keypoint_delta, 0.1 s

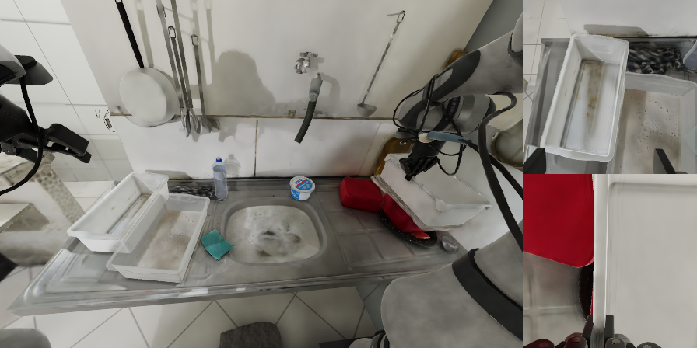R 596 398 556, 12 99 2, 99 -12 5, 12. L -407 228 328, -6 87 49, 100 1 10, 89. Camera 627, 3 60 80, 100 -5 0

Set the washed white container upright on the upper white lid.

R507507506514499504492501503
